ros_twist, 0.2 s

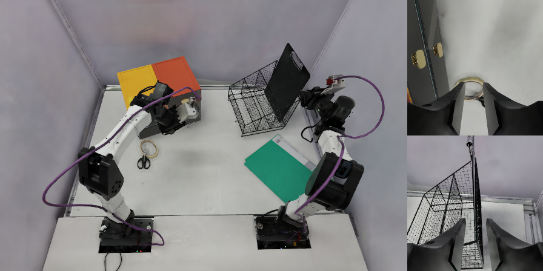R 468 -420 284, 98 19 -2, 19 -98 -11, 30. L 356 128 192, 27 -38 -89, -94 -30 -15, 23. Camera -162 9 970, 53 -1 -85, -2 -100 0

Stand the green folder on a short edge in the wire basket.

right_twist: {linear: {x: -0.026, y: -0.007, z: 0.012}, angular: {x: 0.00, y: 0.00, z: 0.00}}
right_gripper: {position: 0.030}
left_twist: {linear: {x: 0.000, y: 0.000, z: 0.000}, angular: {x: 0.00, y: 0.00, z: 0.00}}
left_gripper: {position: 0.024}
